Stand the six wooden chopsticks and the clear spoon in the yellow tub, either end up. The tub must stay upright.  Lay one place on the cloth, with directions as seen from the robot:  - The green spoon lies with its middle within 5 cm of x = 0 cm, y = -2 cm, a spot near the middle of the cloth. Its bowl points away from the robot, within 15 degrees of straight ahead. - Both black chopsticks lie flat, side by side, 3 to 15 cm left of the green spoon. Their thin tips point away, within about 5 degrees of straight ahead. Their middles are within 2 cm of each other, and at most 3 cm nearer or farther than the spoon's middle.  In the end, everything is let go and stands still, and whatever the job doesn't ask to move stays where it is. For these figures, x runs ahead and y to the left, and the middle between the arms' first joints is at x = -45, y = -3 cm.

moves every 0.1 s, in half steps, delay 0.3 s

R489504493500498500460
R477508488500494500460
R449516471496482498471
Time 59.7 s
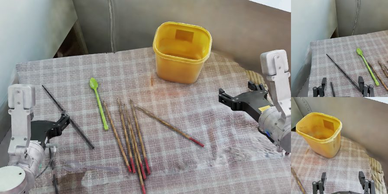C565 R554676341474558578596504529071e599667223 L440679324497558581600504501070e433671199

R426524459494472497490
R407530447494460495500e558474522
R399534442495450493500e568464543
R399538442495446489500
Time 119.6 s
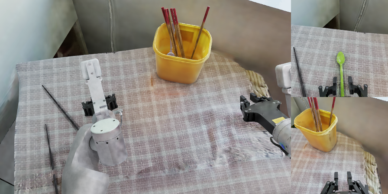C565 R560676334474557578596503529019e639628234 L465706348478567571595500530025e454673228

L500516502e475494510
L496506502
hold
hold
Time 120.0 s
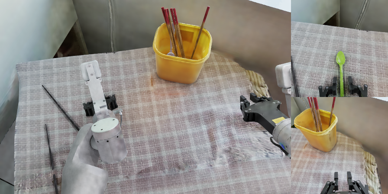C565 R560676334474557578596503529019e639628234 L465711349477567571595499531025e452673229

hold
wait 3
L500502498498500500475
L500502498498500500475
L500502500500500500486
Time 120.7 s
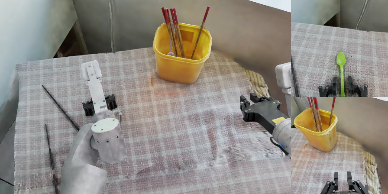C565 R560676334474557578596503529019e639628234 L465711350477567571595500531025e451672230

L500500500500500500494
L500486500500500500494e487496505
L502472500500500500494e485494507
L528452485502506500494
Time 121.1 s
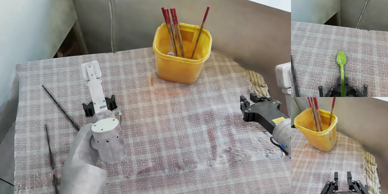C565 R560676334474557578596503529019e639628234 L464711349477567570595500531006e451672230

L557438469504512500494
L594458445502516498494
L615480429500518498494
L616502427500520498494
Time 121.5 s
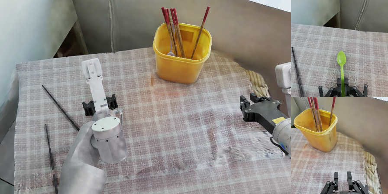C565 R560676334474557578596503529019e639628234 L468704346478567571596501528006e450672229

L605510432502518498494
L573530453500512498494
L549544471500508498494
L519538486
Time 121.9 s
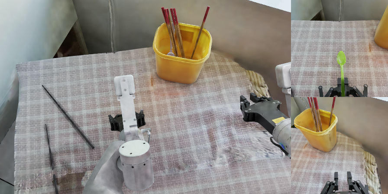C565 R560676334474557578596503529019e639628234 L487703334486567573598501518006e454675222

L507530493
L500512500e487498505
Le489498505
hold
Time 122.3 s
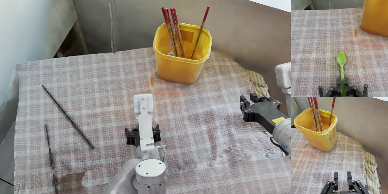C565 R560676334474557578596503529019e639628234 L496711328491567574599500513006e454675219

hold
hold
L500486502500500500515
L498474502500500500515
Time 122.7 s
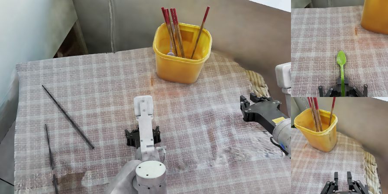C565 R560676334474557578596503529019e639628234 L496711328491567573599500513006e453675219

L475452506502490498512
L453438510502482498500
L420454512502472498500
L396474514502464498500
L384488513500460498500
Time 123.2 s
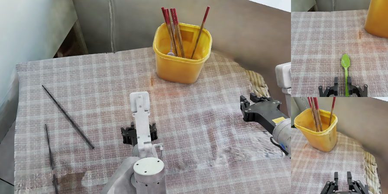C565 R560676334474557578596503529019e639628234 L490704329485567572598501519020e454675219

L384492513500460498500
L384498513500460498500
L386500515500462498500e521498514
L406506513500470498500e519498514
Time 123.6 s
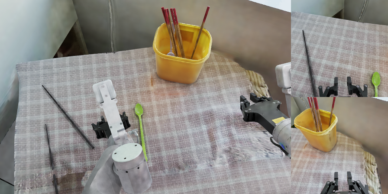C565 R560676334474557578596503529019e639628234 L467701331466567566589501545020e456675220

L427512509500476498500
L455516506500488500500
L480516504
L492510501
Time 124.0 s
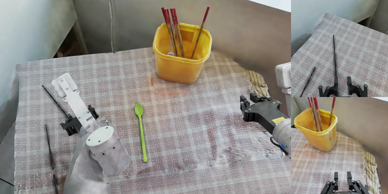C565 R560676334474557578596503529019e639628234 L448702333453568557577500564020e457675222

L496502500
hold
hold
L491510507
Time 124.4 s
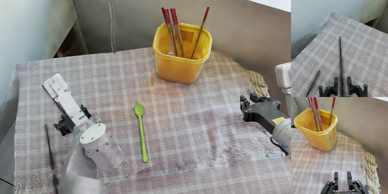C565 R560676334474557578596503529019e639628234 L445704334452568556576500565020e456675223

L485520515502498500500
L485526515
L489524511
L493518505
L496512504
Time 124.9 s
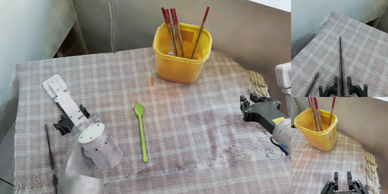C565 R560676334474557578596503529019e639628234 L444708336452567556576500565020e456675223

L500506502
hold
hold
hold
